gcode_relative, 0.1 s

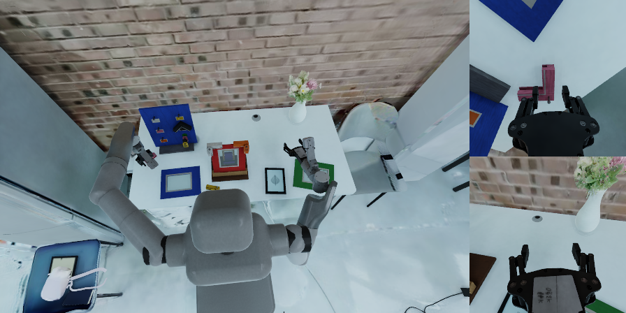R 465 -343 220, 94 21 -28, 22 -98 1, 70. L 515 418 57, 0 0 -100, -66 75 0, 39. Camera -121 -28 1220, 47 -2 -88, -7 -100 -1

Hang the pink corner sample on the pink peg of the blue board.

T2 G91 G1 X-0.1 Y0.0 Z-1.2 A0.0 B0.0 C0.0 S40.1
